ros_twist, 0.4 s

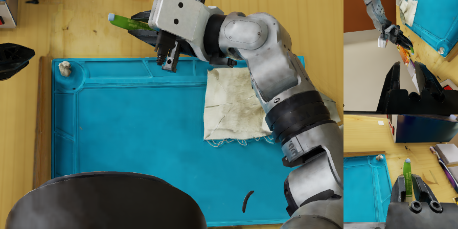R 335 -27 61, 30 80 -52, 95 -25 17, 13. L 257 104 144, 33 -87 -38, -3 39 -92, 23. Camera 2 0 853, 26 -8 -96, -1 -100 8

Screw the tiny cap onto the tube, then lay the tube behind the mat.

right_twist: {linear: {x: 0.053, y: 0.029, z: -0.030}, angular: {x: -0.20, y: 0.40, z: -0.44}}
right_gripper: {position: 0.000}
left_twist: {linear: {x: -0.002, y: 0.001, z: 0.000}, angular: {x: 0.00, y: 0.00, z: 0.00}}
left_gripper: {position: 0.024}
